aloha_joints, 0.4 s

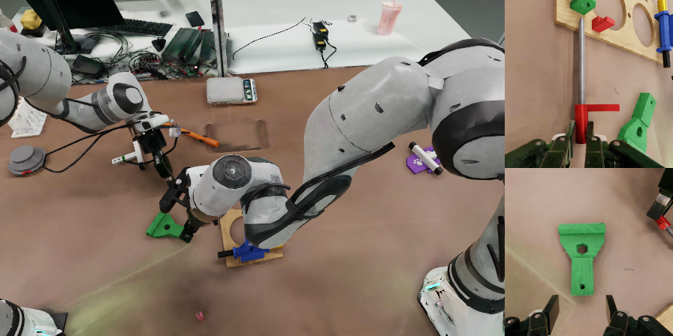R joints 62 30 6 -117 -31 169 36, 228 128 77, 21 37 -90, 87 -48 0, 56. L joints -18 40 -8 -103 -29 110 73, 414 197 27, -63 -31 -71, -73 -6 68, 15. Camera -202 3 857, 62 -6 -79, -10 -99 0
[-0.311, 0.699, -0.133, -1.806, -0.502, 1.928, 1.277, 0.17, 1.085, 0.518, 0.097, -2.038, -0.540, 2.958, 0.634, 0.63]

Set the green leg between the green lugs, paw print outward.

[-0.311, 0.699, -0.133, -1.806, -0.502, 1.928, 1.277, 0.00, 1.110, 0.679, 0.061, -1.899, -0.555, 2.997, 0.653, 0.63]
